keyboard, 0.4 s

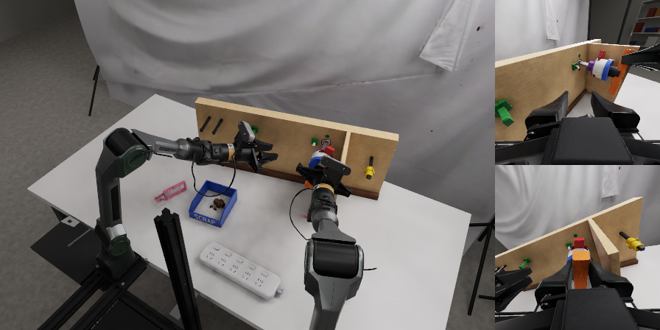R 225 782 784, 20 23 95, 89 36 -28, 26. L 73 805 875, 91 27 31, 32 1 -95, 41. Camera 1018, 0 70 71, 100 0 0

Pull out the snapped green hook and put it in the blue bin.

R> d6 f5 s3 i4 e2 j13 x26
